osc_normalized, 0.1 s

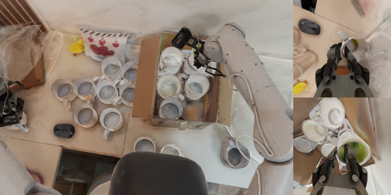R 563 -105 175, 9 19 -98, 89 -45 0, 20. L 257 525 90, -46 -19 -87, -40 92 1, 7. Camera 180 18 1228, 20 3 -98, 17 -99 0

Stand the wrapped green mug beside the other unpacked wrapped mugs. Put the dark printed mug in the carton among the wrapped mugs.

[0.001, 0.000, 0.063, 0.000, 0.000, 0.000, 1.00, -0.007, -0.039, 0.050, 0.000, 0.000, 0.000, 1.00]
